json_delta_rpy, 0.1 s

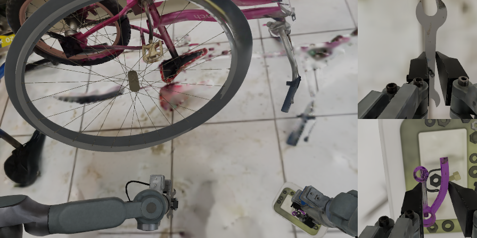R 274 -455 57, 10 14 -98, 82 -57 0, 26. L 295 -1 32, 18 0 -98, -1 -100 0, 11. Camera 159 -208 1068, 42 17 -89, 6 -99 -16

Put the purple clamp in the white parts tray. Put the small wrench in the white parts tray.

{"right": {"position": {"x": 0.1, "y": 0.4, "z": -4.3}, "grip": 0.00}, "left": {"position": {"x": -0.1, "y": 0.1, "z": -1.7}, "grip": 0.00}}
